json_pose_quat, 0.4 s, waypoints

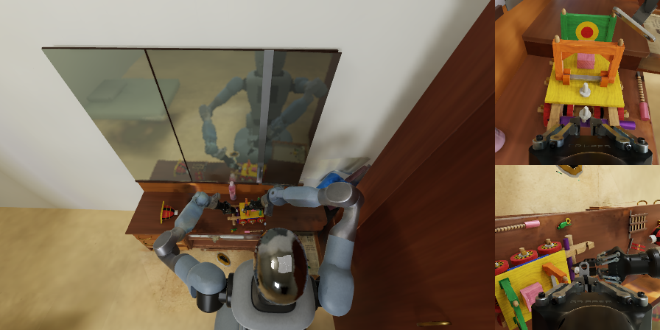R 493 101 212, 18 57 -80, 3 81 58, 6. L 544 180 76, 10 -71 -69, -99 -17 3, 16. Camera -124 76 1340, 66 2 -75, 3 -100 0
{"right": {"position": [0.493, 0.101, 0.212], "rotation": [0.083, 0.041, 0.948, 0.304], "gripper": 0.006}, "left": {"position": [0.544, 0.180, 0.076], "rotation": [0.262, 0.707, -0.589, 0.292], "gripper": 0.016}}

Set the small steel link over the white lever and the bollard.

{"right": {"position": [0.509, 0.149, 0.199], "rotation": [0.030, 0.278, 0.911, 0.304], "gripper": 0.000}, "left": {"position": [0.543, 0.179, 0.076], "gripper": 0.000}}
